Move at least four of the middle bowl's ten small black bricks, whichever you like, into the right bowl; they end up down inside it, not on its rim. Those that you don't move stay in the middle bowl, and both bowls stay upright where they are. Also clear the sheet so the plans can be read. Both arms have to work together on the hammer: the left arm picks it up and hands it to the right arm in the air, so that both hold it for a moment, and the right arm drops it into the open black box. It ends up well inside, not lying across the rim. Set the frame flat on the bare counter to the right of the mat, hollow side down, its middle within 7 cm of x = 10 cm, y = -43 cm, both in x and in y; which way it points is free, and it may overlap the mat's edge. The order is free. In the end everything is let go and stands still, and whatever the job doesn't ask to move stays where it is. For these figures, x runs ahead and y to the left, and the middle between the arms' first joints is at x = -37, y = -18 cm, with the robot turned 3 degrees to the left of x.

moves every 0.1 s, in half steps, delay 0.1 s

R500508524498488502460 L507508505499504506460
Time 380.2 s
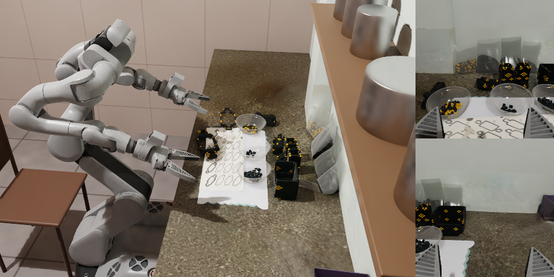C534 R489760578593535490490500401118e330713613 L502763704592538489489498401118e340712709

R503516550495476505460 L512516508496508511460
R504524566493468507460 L520516507494510513460e536560565
R503526571493466505460 L524518508493512516460e549570578
R502518546494478503469 L520510500498510511460
R502516546495476505492 L522508500496510511483
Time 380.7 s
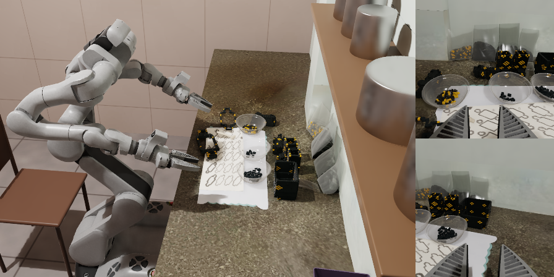C534 R490764590592538509511496401037e330716604 L504769708586548482483493402034e347722719

R503522560493468505500 L524520508493514516500
R505514550494476503500 L523510504496510511500e563554554
R505516548495476505500 L525510506496510511500e572548560
R503522562493470507500 L523524512495514517500
R505514548494476503500 L522516508496510513500
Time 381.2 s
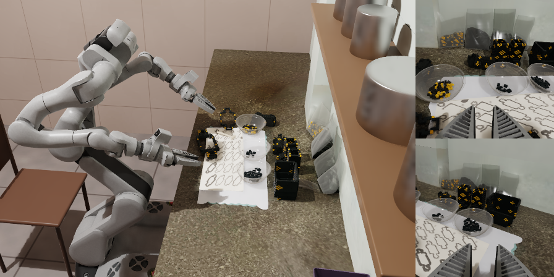C534 R490769604586543527534492406033e333722593 L508774710577558472476486404024e362735731

R505516548494476503500 L524512508496510513500
R503522560493470505500 L524522510495514517500
R504516546494476503500 L522514510498510513500e569502565
R506516546494476503500 L520514511500510512500e557464591
R503522560493470505500 L521526516501514518500
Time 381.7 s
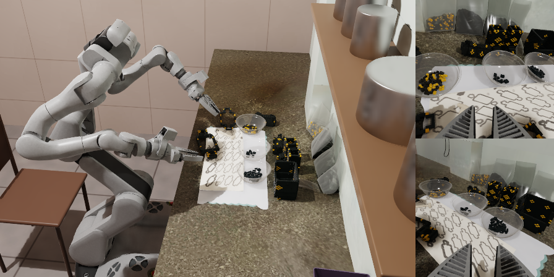C534 R491774618575548545556490418033e343731578 L513779711564566461468477408024e382738749

R504514546492476503500e552530442 L519522525505510515500
R506514546492476503500e562530440 L521518525506510513500
R503522562493468505500 L519526517503514518500
R506514544494476503500 L517520515504510513500
R508512543494476503500 L517516513508510513500e564444547
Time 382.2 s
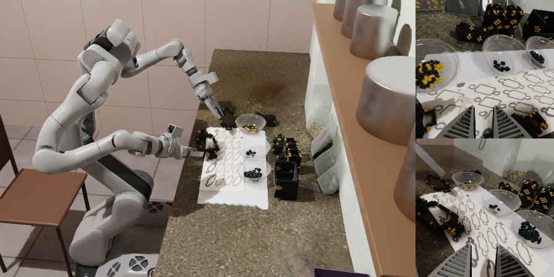C534 R491778631561554558574488434033e358739565 L518785715551575457462474411024e398726767

R503520562495470507500 L516524509511514516500e580432546
R510512541494478503500 L521514516510510510500
R513510538492478501500 L523508512512510508500
R505520558493470505500 L517516503514512512500
R513510536494478501500 L516508509512510508500e557438520
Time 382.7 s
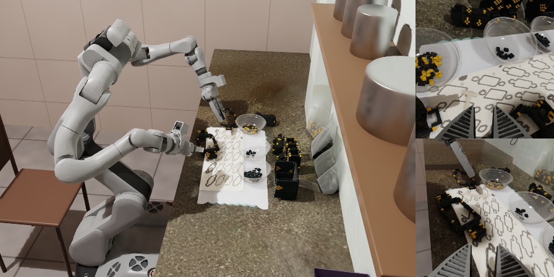C534 R489784647541560569589491454033e378745557 L520792715536584459456476413024e414714774

R519508535494478501500 L519506513513510506500e558434516
R507518558493468505500 L516514507518512509500
R519508535494478501500 L520504511515508505500
R528504531493480497500 L525496512516508501500e555440500
R512518553492470503500 L515508505519512505500e566430496
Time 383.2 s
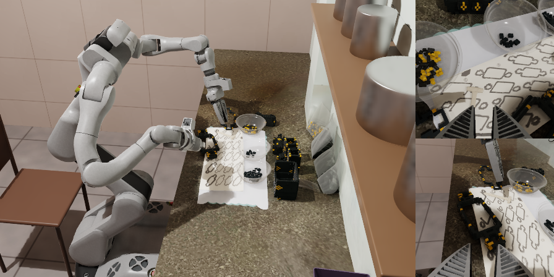C534 R490788658525563573596493473033e399748554 L521795716527590466451482415024e428703776

R523504536494478499500 L523498512516508501500
R530498539493480497500 L534486510514506499500
R511512559494470503500 L519504503519510505500e566480484
R522502543496478501500 L528490499514508499500e553476488
R527498538495482497500 L542474507511506496500
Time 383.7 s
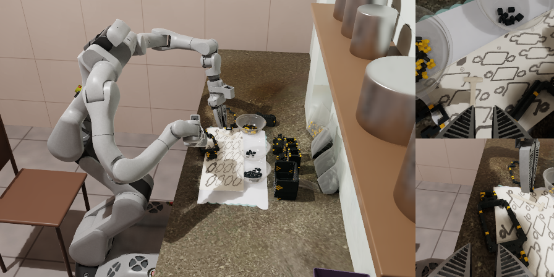C534 R490793670505568573600497497033e420749559 L521801716517596478444491418024e443695774

R512506543496478501500 L521492504511506502500
R516502542498480500500 L525488502510506500500
R516500530498486498500e557482514 L527484503508504497500
R511500524498488498500e550478507 L523484502506502497500
R514496520498490498500 L509496502506502501500
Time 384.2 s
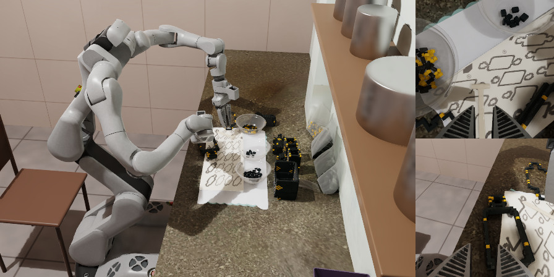C534 R491796679492570571599499512033e434747565 L524801716515598485440497420024e452690771

R510496521500490500500 L513492502
R503498518500492500500 L514490499502502498500
R503500514500494500500e529484501 L504498499502502502500
R500500512500494500500e530480497 L500502500
R511496506498494498500 L512492500502502498500
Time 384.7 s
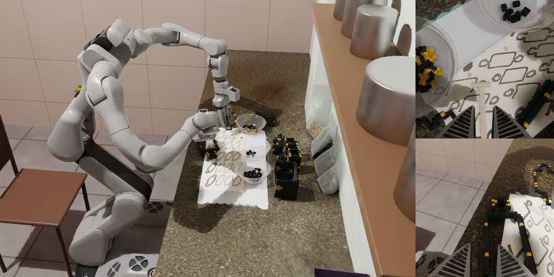C534 R491797683487571569598500519033e442744568 L525801717513598488438498421024e456688770

R508498509 L506498501504502499500
R502498512500494500500 L500502498
R499500508 L506494497
R503498504e511490496
Re509490492 Le506490499
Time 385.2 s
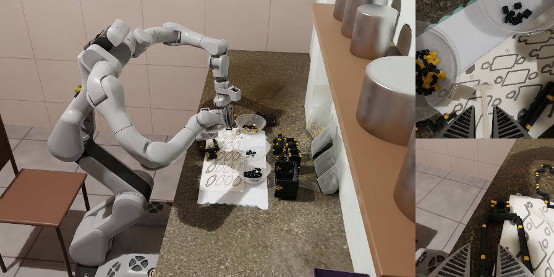C534 R492797685484572568597500523033e445742569 L526801717514598489438500422024e457687769

R506496499 Le506490499
L512492500
hold
L498504500
hold
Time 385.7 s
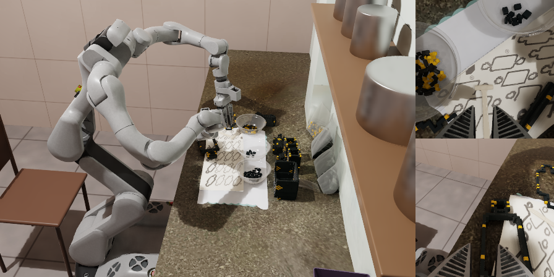C534 R492797685484572568597500523033e446741568 L526801717514598489438500422024e457686769

hold
hold
hold
hold
R493518518
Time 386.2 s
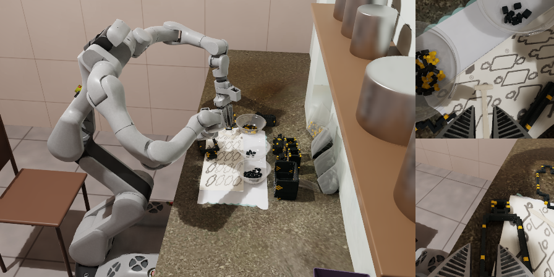C534 R492797685484572568597500523033e446741569 L526801717514598489438500422024e458685769

R488534535
R486548545
R484554548
R488536533
R490532524
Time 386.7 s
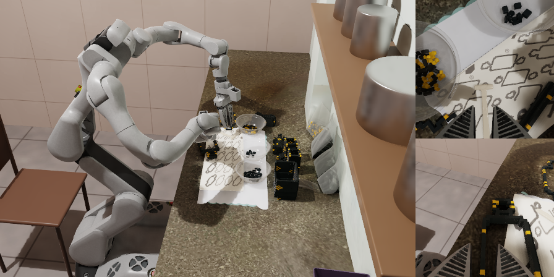C534 R490806693484572568597500523033e446744574 L526801717514598489438500422024e458685769

R494542521
R493532516
R495514507
R496506503500502500492
R498504500500502500492
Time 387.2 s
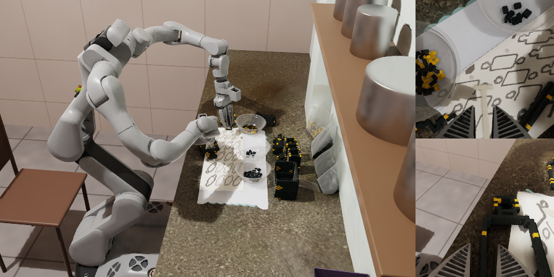C534 R489812697484571568597500523030e444746578 L526801717514598489438500422024e458685769

R498504498500500500484
R500504498498500500485
R500504498498500500489
R500502498500500500493
R500502498500500500494
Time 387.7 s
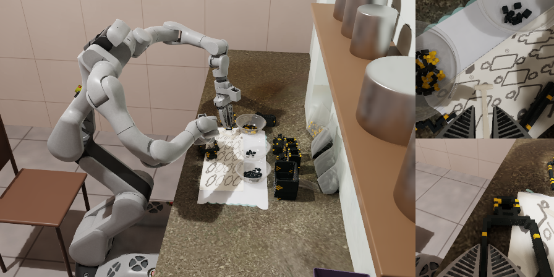C534 R489812697484571568597500523006e444746578 L526801717514598489438500422024e458685769

R500502498500500500495
R500502500500500500495
R499480494
R498458488
R498448478
R497448470
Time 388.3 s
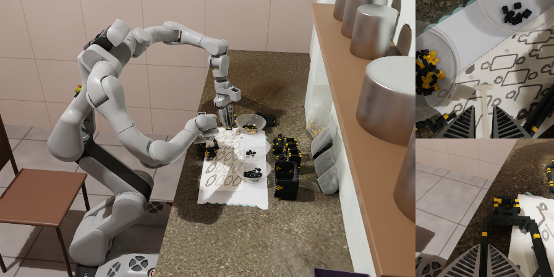C534 R488808695484571568597500523006e444745576 L526801717514598489438500422024e458685769

R498470478
R501490492
R502494500
R500494502
R500494502
R500494502
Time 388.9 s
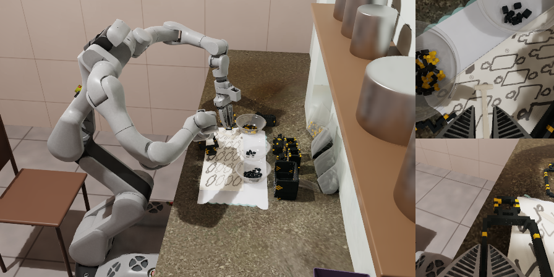C534 R488803692485572568597500523006e444744572 L526801717514598489438500422024e458685769

R502496502
hold
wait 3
R503500471500506500495
R508500444500514500495
R503508426498516502495
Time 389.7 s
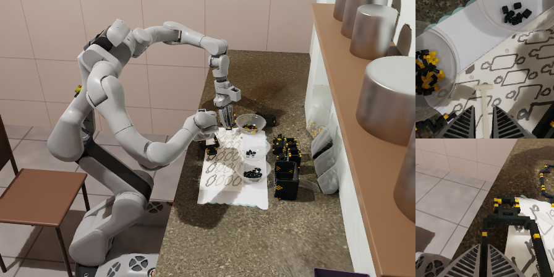C534 R490801687488571569598499518006e442744568 L526801717514598489438500422024e458685769

R498512423498516502495
R500512423498516500495
R494512446498510502495
R495512448498510502495
R501508437500514500495
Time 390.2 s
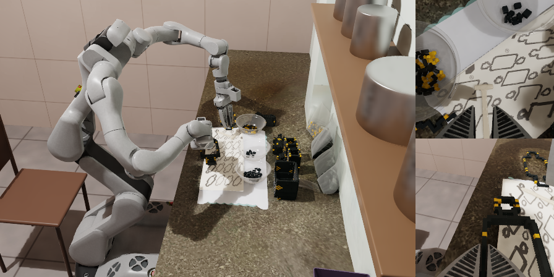C534 R491802672495571570600499507006e433743557 L526801717514598489438500422024e458685769

R500510425500516502495
R493510448500510502495
R495510450498510500495
R499504439500512500495
R499508429500514502495e445486465
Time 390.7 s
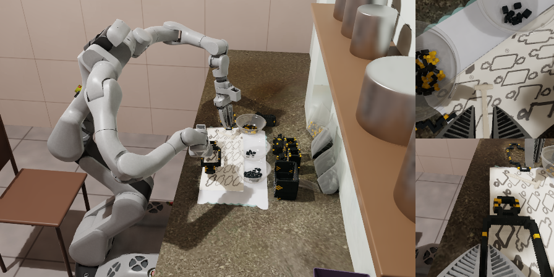C534 R494802657504572570600499495006e424739547 L526801717514598489438500422024e458685769

R493510450500510502495e458492479
R483512454500508502495
R495506442500512500495
R497510429500514502495
R493510450500510502495
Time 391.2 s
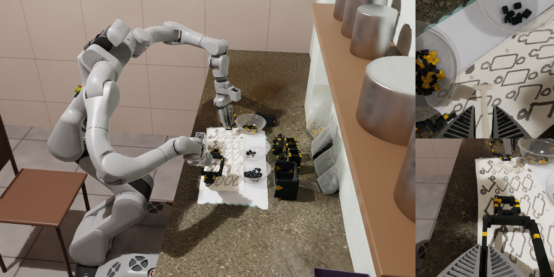C534 R496802641512571569599499483006e414734540 L526801717514598489438500422024e458685769

R495512448498510502495
R499506439500512500495
R499508429500514500495
R491512451498510502495e465484488
R493514448498510502495e464488492
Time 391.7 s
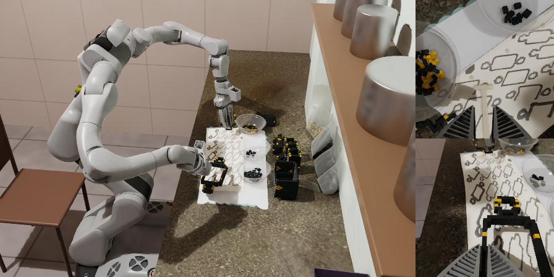C534 R498801626520571567596499472006e406726533 L526801717514598489438500422024e458685769

R491516439501512504495
R491514430501514504495
R491512451498510502495
R491514451498510502495e464498503
R497508440500512500495e456504506
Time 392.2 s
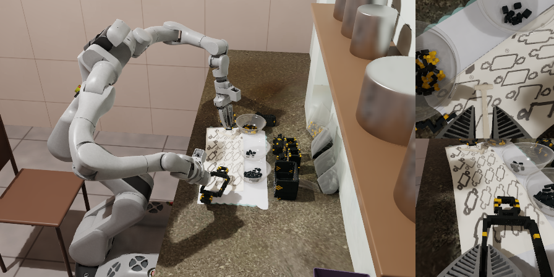C534 R500801611527571564593499462006e398721530 L526801717514598489438500422024e458685769

R484524434501514504495
R480522457501510506495
R488514455501510504495e468514512
R497508442500512500495e462522517
R490520433501516504495
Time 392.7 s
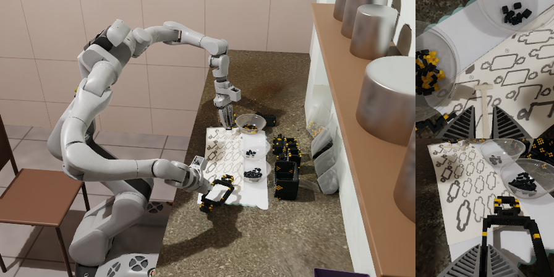C534 R502801596535571561588498452006e391721531 L526801717514598489438500422024e458685769

R487518454501510504495
R492514455500510502495
R499510441500512502495e476516515
R497514448502512502495e481518516
R497528462500510502495
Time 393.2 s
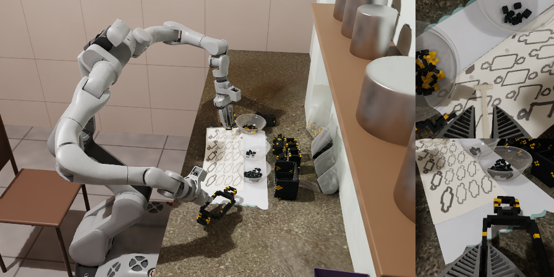C534 R503803581541571557582499442006e385723533 L526801717514598489438500422024e458685769

R495538474
R497540486
R503536493
R504522499
R508506499
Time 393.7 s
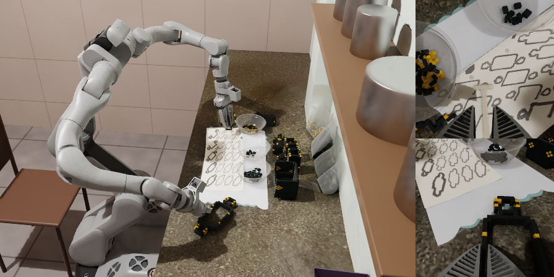C534 R501812577541572556580501440006e384726535 L526801717514598489438500422024e458685769

R504502499500500498527
R502502500500500498527
R500502500500500498520
hold
R498504498
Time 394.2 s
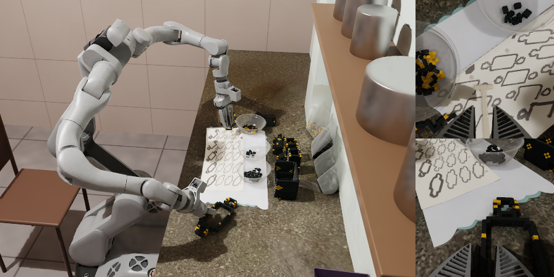C534 R502812577542571556579500439031e385727536 L526801717514598489438500422024e458685769

hold
hold
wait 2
R500480500
R500460500
R494444513
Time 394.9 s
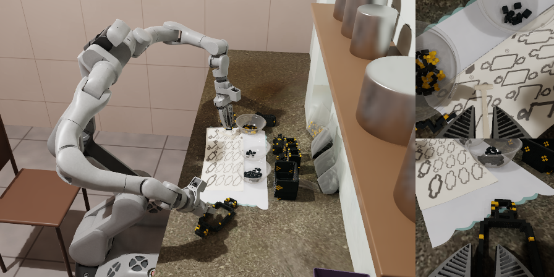C534 R503809576544571555579499439031e384726535 L526801717514598489438500422024e458685769

R491434526
R490446532
R490460532
R495480519
R495496507
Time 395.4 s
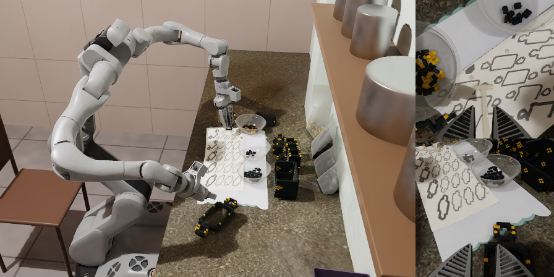C534 R504795581543571555580499439031e383722533 L526801717514598489438500422024e458685769

R496502503
R496500503
R496500503
R496500503
hold
hold
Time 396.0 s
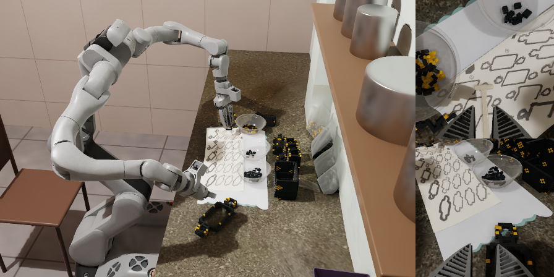C534 R503795581543571556579500439031e383722533 L526801717514598489438500422024e458686769

hold
L504526497500496500500
L507550495500492500500
L502560487498492502500
L502556487498494502500
L502544491
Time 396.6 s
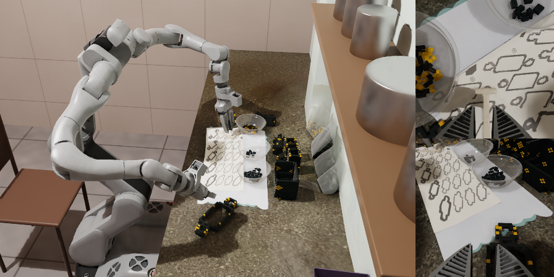C534 R503795582543571556579500439031e383722533 L528809716514598490442500419024e459689768

L503536493
L501522494e511496494
L497510494e509488496
L500500500500500500500
L500500500
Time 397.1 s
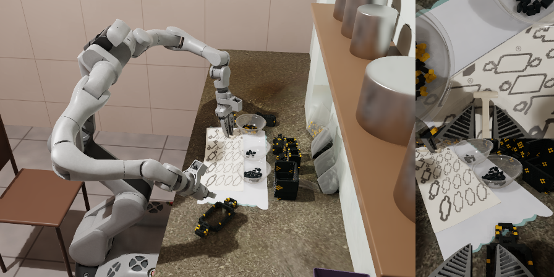C534 R503795582543571556579500439031e383722533 L529814716515598490442500418024e461692766

L486502503
L494496503
L500496502
hold
hold
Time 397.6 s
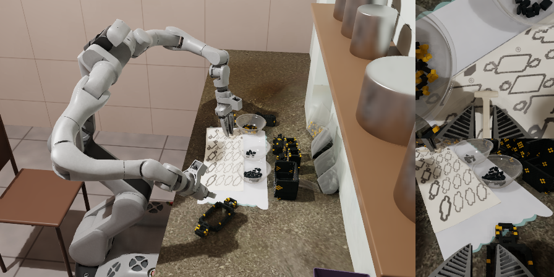C534 R503795582543571556579500439031e383722533 L528813716515598490442500418024e460692767

L499502496500500502500
L499506494
L497508494
L495508497
L496508499e511490496
L498506498e511486496
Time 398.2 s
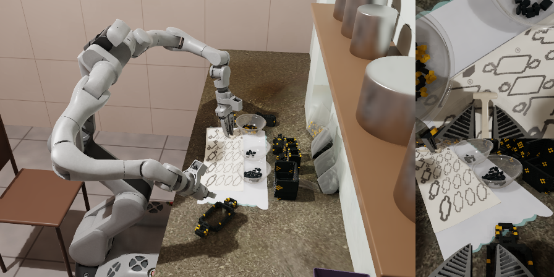C534 R503795582543571556579500439031e383722533 L528814715514598490443500418024e461692767

L500500500
L500500500
L488510500
L494504499
hold
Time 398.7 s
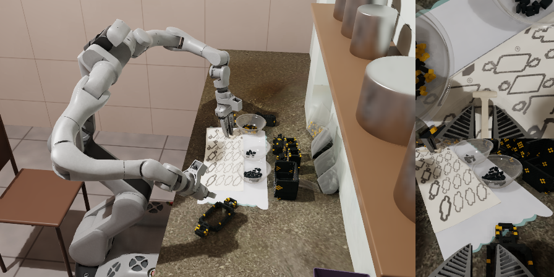C534 R503795582543571556579500439031e383722533 L528814716514599490443500418024e461692766

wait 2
L502504498505500507495
L503504495508500513495
L502502489508502513495
L501500492508502509500e545482469
L500500500500500500500
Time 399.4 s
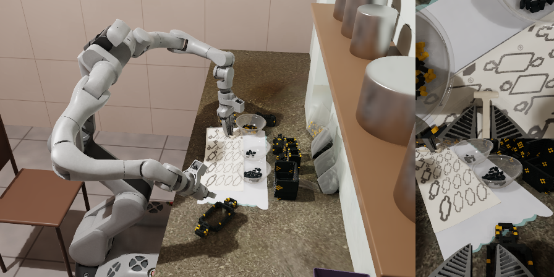C534 R503795582543571556579500439031e383722533 L528815716509599494443500418018e465694763

L500500500500500500500
hold
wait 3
L498500500500500500495
L500500500500500500495
L500500500500500500495
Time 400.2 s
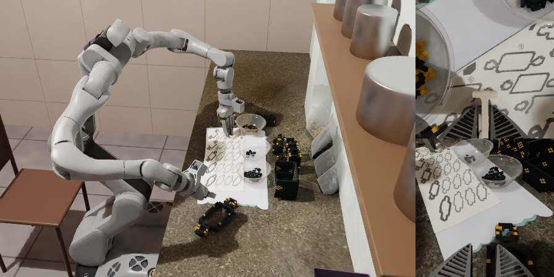C534 R503795582543571556579500439031e383722533 L528815716509599495443501418014e466693763

L500500500500500500495
L500500500500500500495
L500500500500500500495
L500500500500500500508
hold
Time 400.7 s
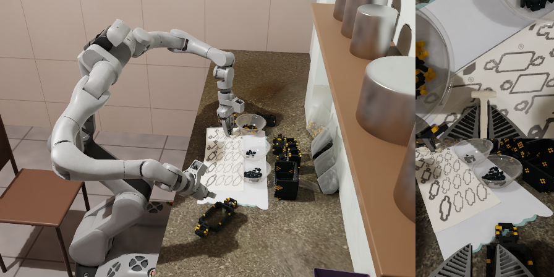C534 R503795582543571556579500439031e383722533 L528815716509599495443501418011e466693763

hold
hold
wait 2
L498482500
L498464498
L495442497497502496500
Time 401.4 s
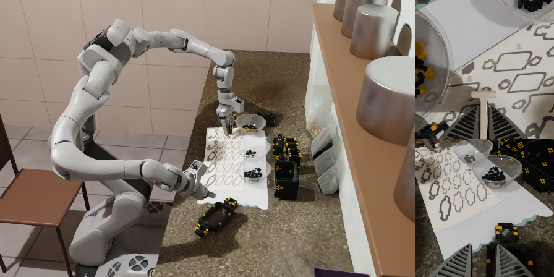C534 R503795582543571556579500439031e383722533 L527813716508599494443500418011e465692764

L493430495494502491500
L492438499496502491500
L494452499497500492500e473456519
L500472498e486470511
L514480501499498494500
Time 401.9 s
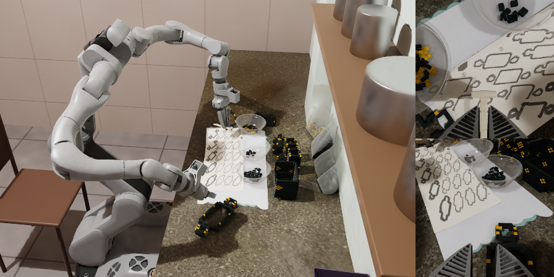C534 R503795582543571556579500439031e383722533 L524800714512599491441499419011e460684768

L508494499
L504498497
L504500497
L504500497
hold
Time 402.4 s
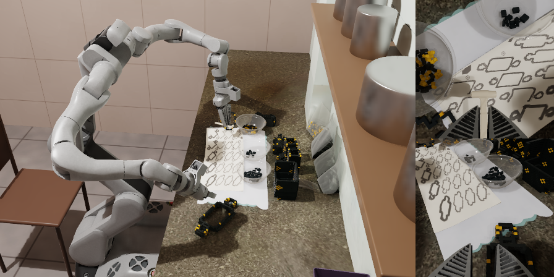C534 R503795582543571556579500439031e383722533 L525798714514599490442500419011e459683768

hold
hold
R504496520494496491500 L501490492500500500506
R507492537487492484500 L503480481
R510488555484488477500 L504474475
R512484563480486471500 L502474475
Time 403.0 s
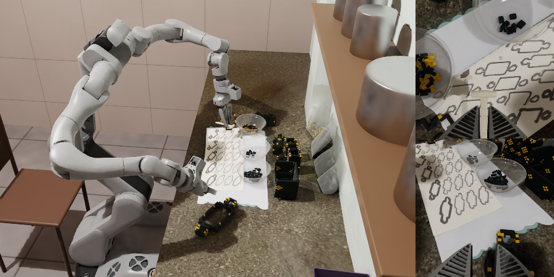C534 R504794586546571553581490442031e381722533 L525796711514598490442500418011e460682768

R509484572482486469500 L504474465498504502500
R507484574482484471500 L506474454497504505500e535482479
R509482574482484471500 L507474448497504505500e540478474
R513480571480484469500 L526460444496504501500
R513480571480486469500 L520470441494504503500
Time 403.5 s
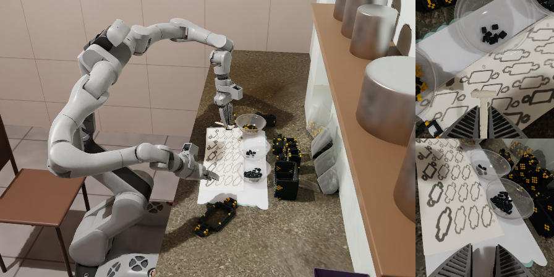C534 R507791603558567547581460457031e378721534 L525790701510599488441496420011e467680763

R517476568480486469500e513514502 L510480441495506507500
R520474565480486469500e518522507 L507486440495508507500e542478462
R528466564482486467500 L509482439493508507500e539474460
R532464561479486465500 L519474438493506505500
R533464559479488465500 L515480438493506505500
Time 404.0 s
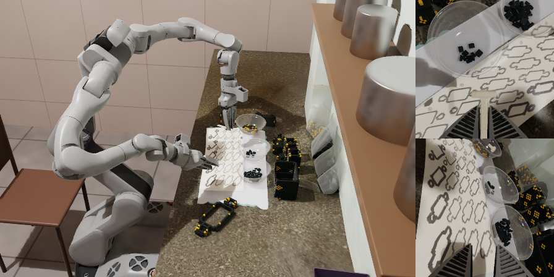C534 R507789622567559545573435477031e382724535 L528786687503598482438488423011e477676755

R537458558479488465500e518552529 L505486438494506509500
R537456560481488465500e513556536 L506488442496506509500
R530464566484488466500 L512482441495508507500
R530468564482488467500 L510482441495508507500
R528470564482488467500 L509482439495506507500
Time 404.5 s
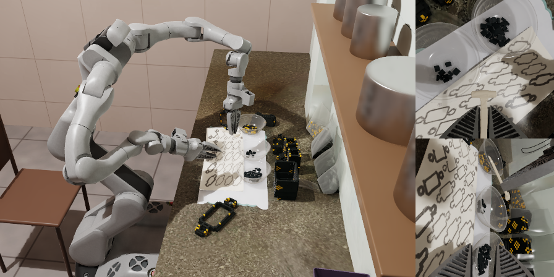C534 R511784639577547544553415499031e385735541 L529783671494597476436478426011e485672743

R525472560482488471500 L508484444495506507500
R516480542489492482500 L504490467497506505500
R513482536491492483500 L502492477
R512486541490490481500 L501496482498502502500
R510488541491492483500 L499496482e506472475
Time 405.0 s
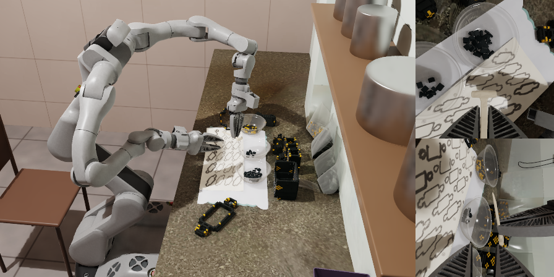C534 R515780650581537545534407514031e387743549 L531780661490596473434473430011e490667733

R508486533492494487500 L499496486498502502500e505466473
R505488528494494489500 L512482477
R506490523494494491500 L511490484498502500500
R504492522497494492500 L502498489
R503492518497496492500 L499500492e502476475
